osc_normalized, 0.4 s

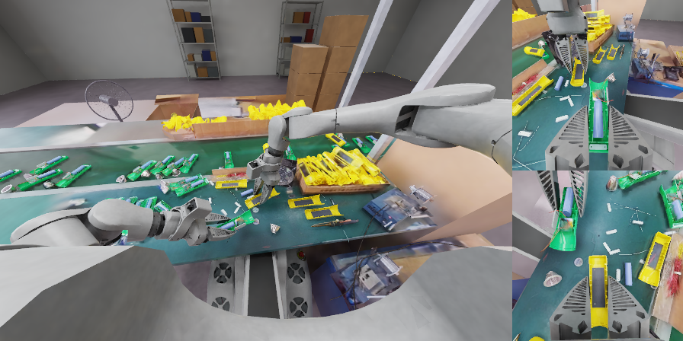R 271 8 64, -14 22 -97, 85 52 -1, 42. L 126 121 87, 31 -60 -73, -89 -46 0, 47. Base. Head 0 44. Camera -117 24 620, 71 0 -70, 0 -100 1

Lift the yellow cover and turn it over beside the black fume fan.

[-0.011, -0.061, 0.202, 0.001, 0.002, -0.006, 1.00, 0.000, 0.000, 0.000, 0.000, 0.000, 0.000, 0.95, 0.000, 0.000, 0.000, 0.000, 0.000]
